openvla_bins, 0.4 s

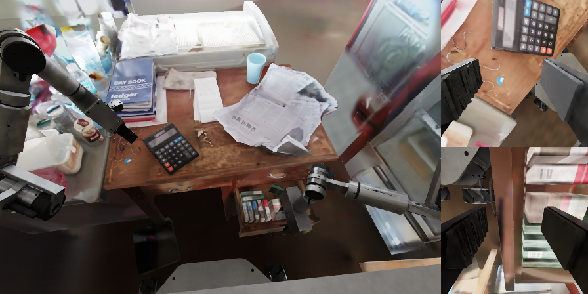R 250 285 818, -2 55 84, -13 -83 54, 59. L -282 -45 620, 27 46 84, 72 48 -50, 64. Base. Head -5 57. Camera 639, 2 -55 -84

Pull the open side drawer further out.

128 129 129 128 128 128 204 128 128 128 128 128 128 225 128 128 128 128 128
